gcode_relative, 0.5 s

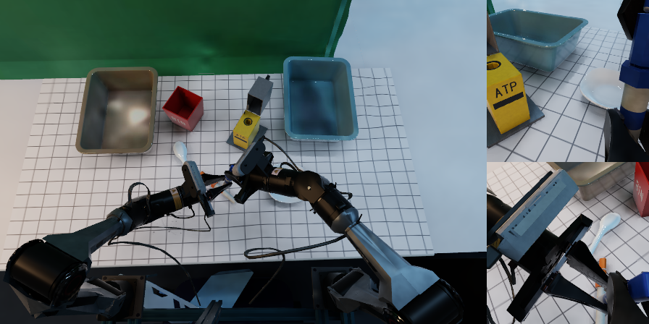R 281 -18 208, 35 74 -58, 82 -54 -19, 15. L 274 1 139, 37 -89 -26, -93 -38 0, 16. Camera 73 -32 878, 33 -2 -94, -3 -100 1

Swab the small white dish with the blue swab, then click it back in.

T1 G91 G1 X-0.8 Y3.4 Z-14.1 A0.0 B0.0 C0.0 S0.0
T2 G91 G1 X-0.1 Y0.0 Z-0.1 A0.0 B0.0 C0.0 S0.0
